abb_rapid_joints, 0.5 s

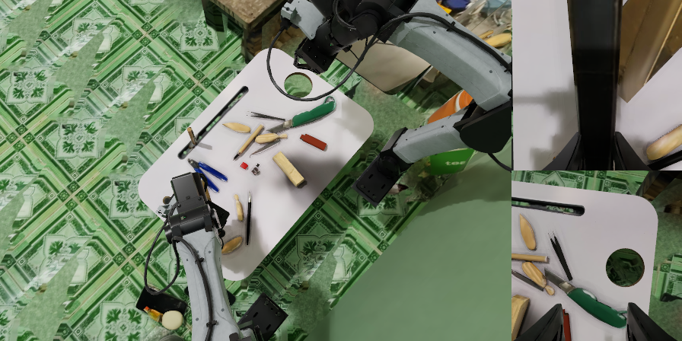R joints 4 78 83 -70 -3 -5, 306 -248 234, 42 8 -90, 17 -99 -1, 41. L joints -29 87 55 -52 0 -40, 237 147 55, 8 -5 -100, 19 -98 6, 20. Camera 104 130 878, 17 -19 -97, -75 -67 0
T_ROB_R: MoveAbsJ [4.4,78.1,83.3,-69.9,-2.9,-4.7], vmax, fine, tool0;
T_ROB_R: g_MoveTo 41.4;
T_ROB_L: MoveAbsJ [-29.3,87.4,55.1,-52.0,0.1,-40.3], vmax, fine, tool0;
T_ROB_L: g_MoveTo 20.3;

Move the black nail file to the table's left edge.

T_ROB_R: MoveAbsJ [12.5,83.7,78.2,-62.5,-0.7,-1.1], vmax, fine, tool0;
T_ROB_R: g_MoveTo 41.0;
T_ROB_L: MoveAbsJ [-22.6,83.5,48.8,-51.1,0.0,-24.9], vmax, fine, tool0;
T_ROB_L: g_MoveTo 16.5;
